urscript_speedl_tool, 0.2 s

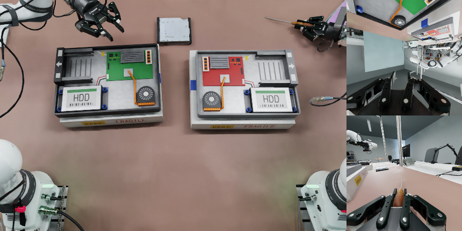R 557 1006 816, -86 22 47, 48 2 88, 24. L -185 714 551, 71 4 -71, 71 0 71, 40. Camera 1042, 0 94 35, 100 0 0

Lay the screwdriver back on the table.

speedl(in_tool([-0.010, -0.002, 0.002, -0.02, -0.01, 0.00]), a=5) # right
rq_move(255) # right
speedl(in_tool([0.000, 0.000, 0.000, 0.00, 0.00, 0.00]), a=5) # left
rq_move(141) # left
